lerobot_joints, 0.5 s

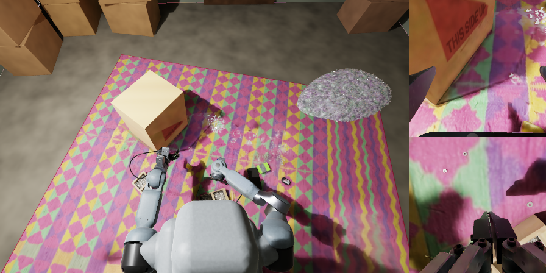R joints -37 68 -29 79 116 -22 75, 373 -84 61, 0 0 -100, -35 -94 0, 4. L joints 70 -73 -25 -101 -16 35 0, 548 217 242, 82 -13 -56, -16 -99 0, 101. Camera 48 20 1440, 44 -2 -90, -3 -100 1
{"right_j1.pos": -37.0, "right_j2.pos": 68.5, "right_j3.pos": -29.1, "right_j4.pos": 79.4, "right_j5.pos": 116.5, "right_j6.pos": -21.6, "right_j7.pos": 75.4, "right_grip.pos": 4, "left_j1.pos": 70.2, "left_j2.pos": -72.6, "left_j3.pos": -24.7, "left_j4.pos": -101.0, "left_j5.pos": -15.7, "left_j6.pos": 34.9, "left_j7.pos": 0.4, "left_grip.pos": 100}

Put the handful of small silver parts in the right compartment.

{"right_j1.pos": -48.4, "right_j2.pos": 58.2, "right_j3.pos": -34.5, "right_j4.pos": 95.6, "right_j5.pos": 112.3, "right_j6.pos": -11.5, "right_j7.pos": 72.8, "right_grip.pos": 0, "left_j1.pos": 70.2, "left_j2.pos": -72.6, "left_j3.pos": -24.7, "left_j4.pos": -101.0, "left_j5.pos": -15.7, "left_j6.pos": 34.9, "left_j7.pos": 0.4, "left_grip.pos": 100}
